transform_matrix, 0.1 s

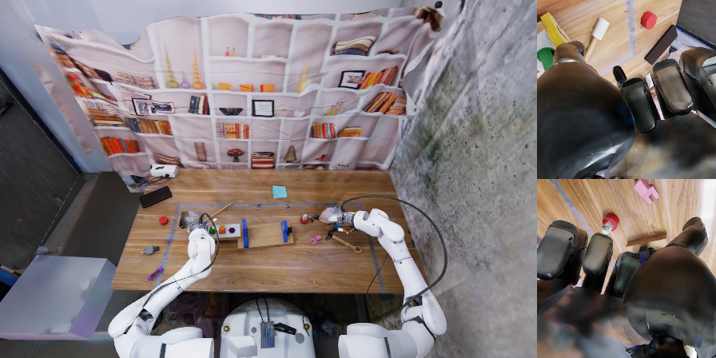R 513 -242 187, -17 30 -94, -87 -50 0, 91, tips 32 -116 241, 30 -226 240, 36 -146 143, 59 -145 137, 72 -151 119. L 536 333 180, 6 29 -96, 84 50 20, 45, tips -47 146 226, -46 203 224, -21 159 126, 2 160 127, 18 171 111. Camera -65 37 1289, 62 -3 -78, -2 -100 2
right matrix: 0.470 -0.866 -0.170 0.513 -0.812 -0.500 0.301 -0.242 -0.346 -0.003 -0.938 0.187; gripper: 0.091; thumb: 0.032 -0.116 0.241; index: 0.030 -0.226 0.240; middle: 0.036 -0.146 0.143; ring: 0.059 -0.145 0.137; little: 0.072 -0.151 0.119
left matrix: -0.536 0.842 0.057 0.536 0.816 0.501 0.288 0.333 0.215 0.201 -0.956 0.180; gripper: 0.045; thumb: -0.047 0.146 0.226; index: -0.046 0.203 0.224; middle: -0.021 0.159 0.126; ring: 0.002 0.160 0.127; little: 0.018 0.171 0.111

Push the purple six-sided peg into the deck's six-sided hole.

right gripper: 0.092; thumb: 0.032 -0.116 0.242; index: 0.031 -0.225 0.240
left matrix: -0.560 0.828 0.013 0.517 0.773 0.517 0.367 0.352 0.297 0.216 -0.930 0.166; gripper: 0.047; index: -0.046 0.202 0.224
